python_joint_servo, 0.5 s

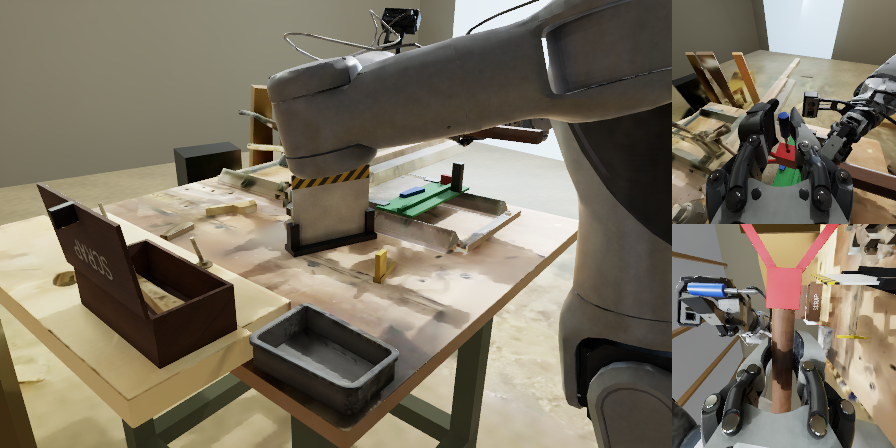R joints -141 23 116 -116 84 -36 20, 404 -115 239, 43 90 1, 1 1 -100, 26. L joints 10 -51 -11 -106 17 -2 1, 461 -95 341, 38 -92 2, -92 -38 -4, 12. Camera -155 789 427, 64 -67 -37, -73 -69 0
right.servo_j([-2.454, 0.401, 2.022, -2.026, 1.462, -0.633, 0.352])
right.gripper.move(0.026)
left.servo_j([0.175, -0.894, -0.193, -1.848, 0.301, -0.041, 0.009])
left.gripper.move(0.012)

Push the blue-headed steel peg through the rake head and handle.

right.gripper.move(0.000)
left.servo_j([0.201, -0.903, -0.181, -1.837, 0.328, -0.040, 0.051])
left.gripper.move(0.000)
